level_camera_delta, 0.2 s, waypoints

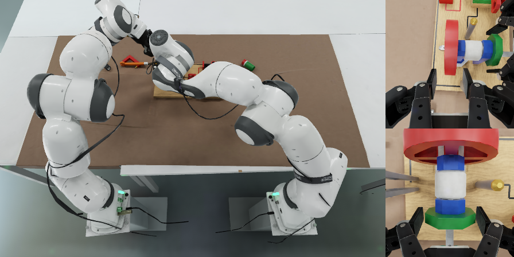R -129 964 737, 0 97 26, 100 0 -2, 77. L -184 892 821, 50 87 1, 2 0 -100, 39. Camera 1049, -2 91 42, 100 2 0

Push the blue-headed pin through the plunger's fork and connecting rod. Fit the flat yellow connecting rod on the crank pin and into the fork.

R501500500500501500501 L476483499486477503499
